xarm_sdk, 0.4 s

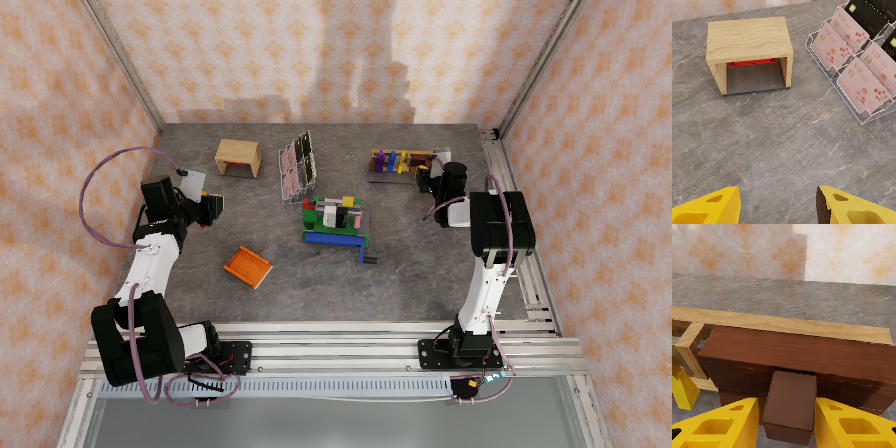R 523 -283 80, 92 12 -37, 12 -99 0, 27. L 360 318 171, 79 -23 -57, -27 -96 1, 37. Camera -164 10 953, 49 -1 -87, -1 -100 1
right.set_servo_cartesian([522.6, -282.5, 79.6, -179.4, -68.6, 6.6])
right.set_gripper_position(248)
left.set_servo_cartesian([360.3, 317.9, 171.4, 178.8, -55.0, -14.9])
left.set_gripper_position(342)

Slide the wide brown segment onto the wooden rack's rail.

right.set_servo_cartesian([524.7, -278.6, 82.7, -178.7, -68.9, 7.0])
right.set_gripper_position(239)
left.set_servo_cartesian([360.2, 317.8, 171.2, 178.8, -55.0, -14.9])
left.set_gripper_position(346)
